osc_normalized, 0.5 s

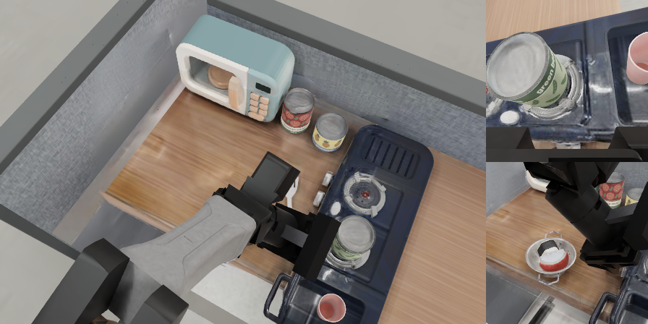R 278 -99 31, 24 -62 -75, -96 -3 -29, 25. Camera 64 -106 757, 37 20 -91, 48 -88 0

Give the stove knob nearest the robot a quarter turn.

[-0.004, -0.001, -0.004, 0.000, -0.352, 0.002, 1.00]
